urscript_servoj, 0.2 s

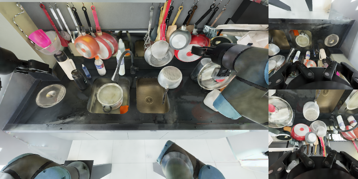R joints 55 -118 128 -158 -56 -17, 511 -322 455, 90 6 -44, -5 100 3, 87. L joints 73 -127 112 -105 -82 -15, 376 371 437, 50 0 -87, -1 100 0, 87. Camera 79 0 758, 55 -2 -83, -1 -100 2
servoj([0.9513, -2.0613, 2.2364, -2.7579, -0.9741, -0.2990]) # right
rq_move(1) # right
servoj([1.2681, -2.2163, 1.9565, -1.8241, -1.4256, -0.2541]) # left
rq_move(1) # left

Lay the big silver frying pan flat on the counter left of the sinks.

servoj([0.9776, -2.0112, 2.2169, -2.8178, -0.9740, -0.2682]) # right
